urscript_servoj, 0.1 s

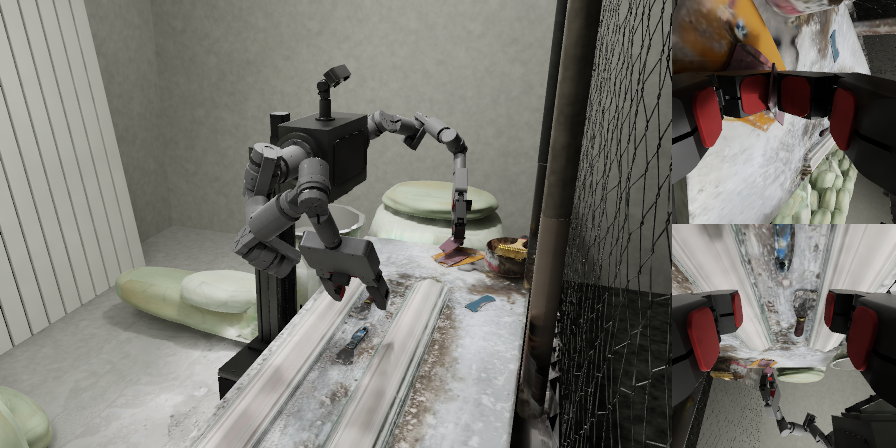R joints 161 -37 67 66 99 -125 -71, 414 -463 121, -2 62 -78, -100 -3 0, 106. L joints -119 -17 144 -117 -111 36 -31, 511 208 54, 24 -78 -58, 13 -56 82, 1. Torso joints 533. Base. Head 8 52. Camera 975 -1779 853, -41 85 -34, 90 43 0
servoj([2.8094, -0.6413, 1.1709, 1.1443, 1.7283, -2.1790, -1.2406]) # right
rq_move(0) # right
servoj([-2.0723, -0.3045, 2.5131, -2.0416, -1.9376, 0.6232, -0.5420]) # left
rq_move(252) # left
set_torso([0.533])
set_base([0.000, 0.000, 0.0000])
set_head([0.1378, 0.9064])

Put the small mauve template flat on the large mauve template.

rq_move(1) # right
servoj([-2.0740, -0.3137, 2.5113, -2.0270, -1.9401, 0.6409, -0.5345]) # left
rq_move(187) # left
set_base([0.000, 0.000, -0.0001])
set_head([0.1379, 0.9046])
